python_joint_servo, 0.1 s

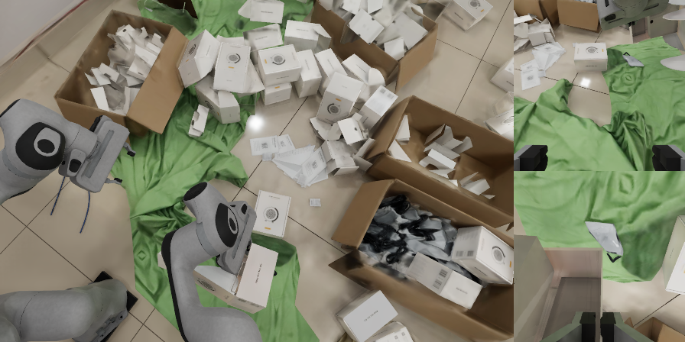R joints 58 40 -8 -75 -14 80 -15, 420 53 230, -11 -63 -77, 90 26 -35, 3. L joints 35 -20 -6 -141 -39 109 163, 403 484 340, 17 -55 -82, -95 -30 1, 78. Camera 386 12 1092, 28 18 -94, 56 -83 1
right.servo_j([1.018, 0.704, -0.141, -1.313, -0.238, 1.396, -0.270])
right.gripper.move(0.003)
left.servo_j([0.607, -0.345, -0.113, -2.468, -0.679, 1.902, 2.848])
left.gripper.move(0.078)

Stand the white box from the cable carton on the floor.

right.servo_j([0.956, 0.725, -0.124, -1.259, -0.113, 1.435, -0.247])
right.gripper.move(0.001)
